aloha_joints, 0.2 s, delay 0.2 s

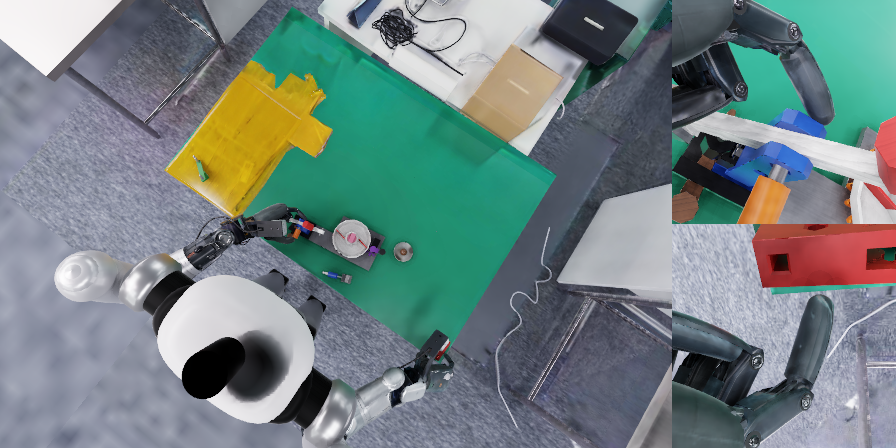R joints 14 0 -29 -95 46 -1 27, 268 -508 45, 41 1 -91, 18 -98 7, 37, tips 80 128 65, 55 134 145, 33 96 74, 11 104 76, -12 113 68. L joints 9 2 -16 -103 -25 -14 10, 315 93 146, 14 -86 -49, -98 -7 -16, 62, tips 55 -118 104, 1 -155 154, -10 -96 73, -31 -98 75, -50 -97 68. Camera 291 -68 1117, 11 7 -99, 59 -80 1
[0.158, 0.035, -0.280, -1.795, -0.429, -0.238, 0.174, 0.63, 0.055, -0.118, 0.104, 0.001, -0.155, 0.154, -0.010, -0.096, 0.073, -0.031, -0.098, 0.075, -0.050, -0.097, 0.068, 0.240, 0.008, -0.510, -1.661, 0.804, -0.016, 0.474, 0.36, 0.080, 0.128, 0.065, 0.055, 0.134, 0.145, 0.033, 0.096, 0.074, 0.011, 0.104, 0.076, -0.012, 0.113, 0.068]

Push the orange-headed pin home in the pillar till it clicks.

[0.158, 0.035, -0.280, -1.795, -0.430, -0.238, 0.174, 0.73, 0.057, -0.116, 0.106, 0.001, -0.155, 0.154, -0.010, -0.096, 0.073, -0.031, -0.098, 0.075, -0.050, -0.097, 0.068, 0.240, 0.008, -0.510, -1.661, 0.804, -0.016, 0.474, 0.41, 0.080, 0.128, 0.065, 0.055, 0.134, 0.144, 0.033, 0.096, 0.074, 0.011, 0.104, 0.076, -0.012, 0.113, 0.068]
